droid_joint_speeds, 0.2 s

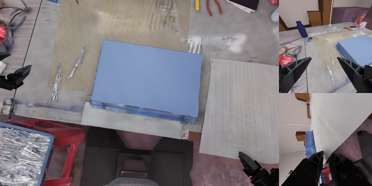R joints -131 -47 88 -51 90 29 68, 136 -407 5, 76 52 -39, -32 -22 -92, 12. L joints 107 -69 -137 -111 9 36 -76, 352 408 231, 73 -32 -60, -39 -92 1, 79. Camera 150 16 850, 23 0 -97, 10 -99 2

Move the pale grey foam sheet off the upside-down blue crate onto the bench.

[0.04, -0.01, -0.02, 0.07, -0.05, -0.02, 0.07, 0.69, 0.00, 0.00, 0.00, 0.00, 0.00, 0.00, 0.00, 0.00]
